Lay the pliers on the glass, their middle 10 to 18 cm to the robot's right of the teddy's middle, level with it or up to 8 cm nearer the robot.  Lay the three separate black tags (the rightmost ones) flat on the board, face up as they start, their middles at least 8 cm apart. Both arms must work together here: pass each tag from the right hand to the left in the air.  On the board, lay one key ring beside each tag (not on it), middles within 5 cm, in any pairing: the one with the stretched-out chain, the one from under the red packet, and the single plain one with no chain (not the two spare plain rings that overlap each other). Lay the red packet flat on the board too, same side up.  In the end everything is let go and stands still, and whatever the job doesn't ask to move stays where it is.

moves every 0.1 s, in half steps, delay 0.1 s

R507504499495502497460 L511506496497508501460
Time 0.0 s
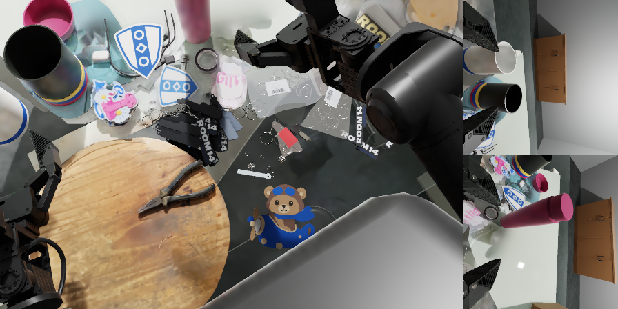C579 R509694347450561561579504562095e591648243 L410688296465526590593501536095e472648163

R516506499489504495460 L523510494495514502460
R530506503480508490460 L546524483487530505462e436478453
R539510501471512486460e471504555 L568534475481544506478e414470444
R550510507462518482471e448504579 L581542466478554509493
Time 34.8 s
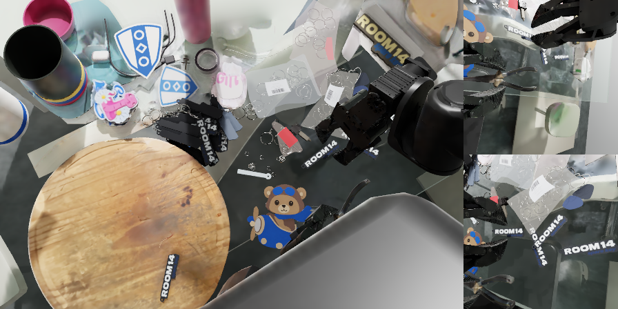C579 R546736296479597485560500420028e617633256 L554737263552572546566500425033e471651173

L514524494
L504514500
L502506501e490502515
Le489502514
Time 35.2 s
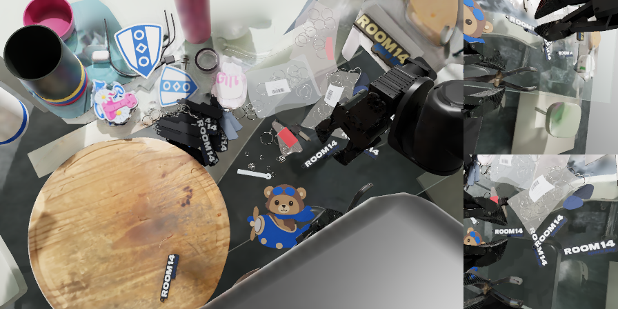C579 R546736296479597485560500420028e617633256 L556740262553572546567499425032e473651175

hold
hold
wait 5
R500506500 L500500500500500500514
R500514500 L500500500500500500514
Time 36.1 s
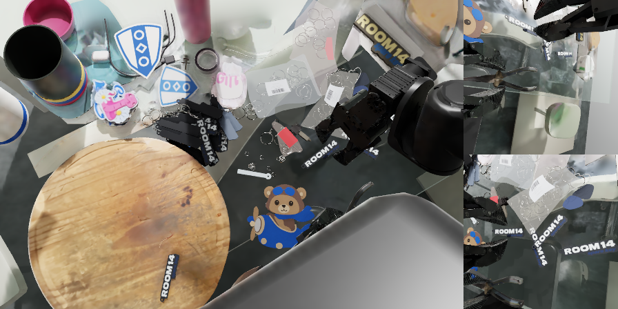C579 R546736296479597485560500420028e617633256 L556740262553572546566499425033e472652176

R498522499 L500500500500500500512
R496526498 L500500500500500500506
R498518499
R498508499 Le488502512
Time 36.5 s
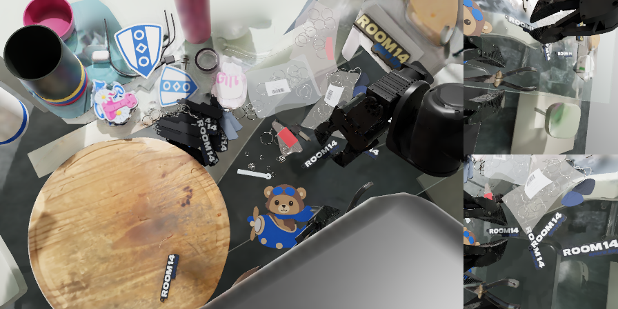C579 R546740296479597485560500420028e616634256 L556740262553572546566499425045e472652176

R497506501 Le487502514
R497506501
R498504499
R500504500
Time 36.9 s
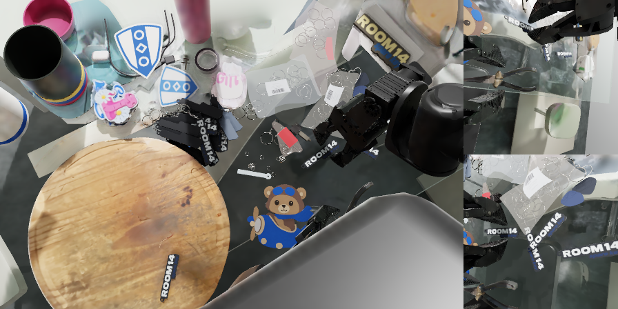C579 R546741296479597485560501420029e615635256 L556740262553572546566500425045e470652177

R501504498
R501504498
R501504498
R501504498
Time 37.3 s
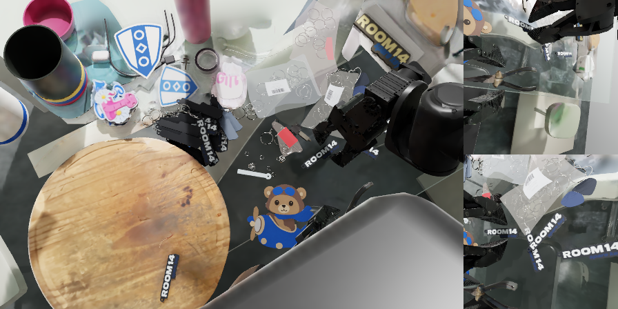C579 R546741297479597485560501420029e615635256 L556740262553572546566499425045e470652177

R501504498
R501504498
R501504498
R501504498
R502504496
R502504496
R501504498
R501504498
R502504496
R502502496
R501500498
R501500498498498499471
R501500498498498499471
R502502501501500498480
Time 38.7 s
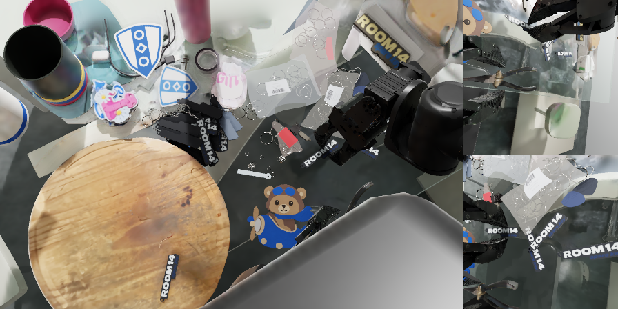C579 R546741296479596484561500421019e615635256 L556740262553572546566499425045e470652177

R503500499501500498482
R501500498500500500482
R501500498500500500482
hold
